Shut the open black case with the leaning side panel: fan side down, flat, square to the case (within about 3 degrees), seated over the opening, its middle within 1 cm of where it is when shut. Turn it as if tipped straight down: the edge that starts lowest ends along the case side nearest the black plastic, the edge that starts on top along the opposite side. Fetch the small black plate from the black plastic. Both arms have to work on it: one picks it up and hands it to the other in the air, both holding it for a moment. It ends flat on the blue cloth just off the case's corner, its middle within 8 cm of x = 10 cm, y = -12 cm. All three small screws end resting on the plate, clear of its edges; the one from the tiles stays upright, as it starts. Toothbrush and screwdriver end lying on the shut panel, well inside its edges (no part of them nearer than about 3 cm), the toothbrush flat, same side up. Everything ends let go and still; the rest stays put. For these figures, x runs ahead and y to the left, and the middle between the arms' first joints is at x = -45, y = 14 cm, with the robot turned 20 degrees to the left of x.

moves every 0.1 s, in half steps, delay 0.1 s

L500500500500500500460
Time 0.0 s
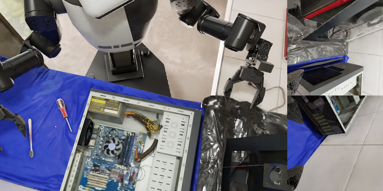C572 R383742278542558430414500449092e402735384 L599744316478557421403496524092e556733420

L500500500500500500460
L500500500500500500460
L500500500500500500465
L500500500500500500480
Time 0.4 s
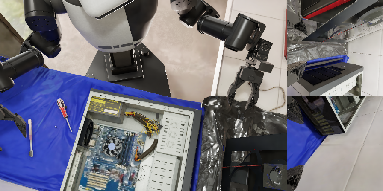C572 R383742278542558430414500449092e402735384 L599744316478557421403496524047e556733420

L500500500500500500490
hold
hold
hold
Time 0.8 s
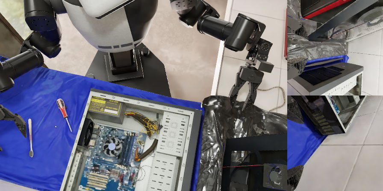C572 R383742278542558430414500449092e402735384 L599744316478557421403496524038e556733420

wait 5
L502502498e500500498
L505506493496500503500e497502492
L510510483491502509500e496506483
L517514476486502512500e495508475
L522514471482500516500e492508467
L525514467477500519500e491510460
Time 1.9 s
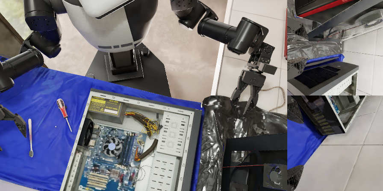C572 R383742278542558430414500449092e402735384 L602746311472547416404491527038e555734415

L527512461471498520500e490508456
L530508460467494524500e488508452
L531506462464492526500e489506450
L533502464460490525500e489504448
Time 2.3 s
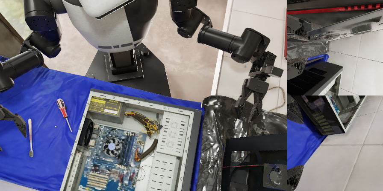C572 R383742278542558430414500449092e402735384 L606747304469524408405484528038e553736408

L533500468461486523500e487502448
L532500472461484523500e487502450
L531498476463482523500e488500452
L529502482467480522500e490498456
